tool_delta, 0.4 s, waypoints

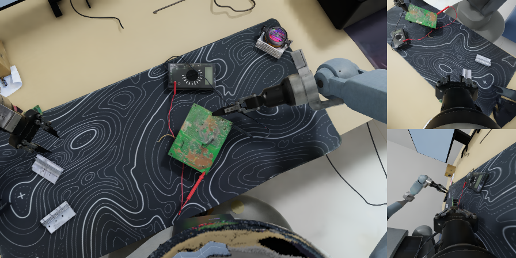R 52 944 244, -94 24 -23, 17 94 30, 2. L -346 971 174, 30 94 -16, -48 0 -88, 38. Camera 1028, 0 98 21, 100 0 0

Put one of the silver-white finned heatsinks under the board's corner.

R500500500500500500498 L476530491499500502506
